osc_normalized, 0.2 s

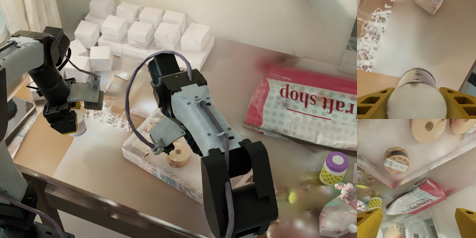R 297 -80 176, 48 -17 -86, 65 73 22, 82. L 271 228 102, 7 -26 -96, -93 -36 3, 48. Camera -385 -273 1052, 60 22 -77, 34 -94 0

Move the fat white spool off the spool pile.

[0.010, 0.117, -0.111, -0.101, -0.001, 0.113, -0.73, -0.004, 0.077, -0.151, -0.003, -0.011, -0.044, 0.29]
